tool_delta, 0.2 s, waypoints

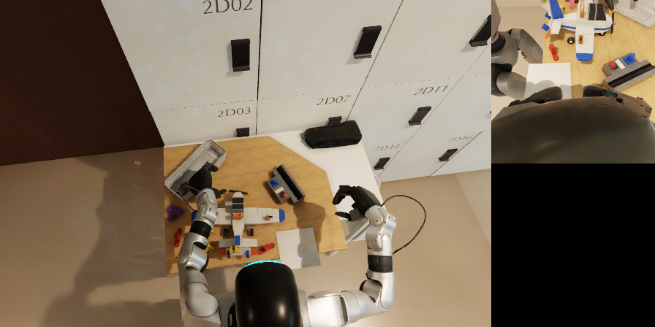R 271 919 336, -76 64 -6, -8 1 100, 23, tips -29 68 130, -28 98 125, -56 43 54. L -94 1016 477, 54 75 38, -40 -17 90, 68, tips 11 44 132, 8 121 134, 43 42 58. Camera 1115, 0 88 47, 100 0 0

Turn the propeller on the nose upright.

R500500500500500500506t500501500i500499500 L466493498501500502505t500501500i500499500
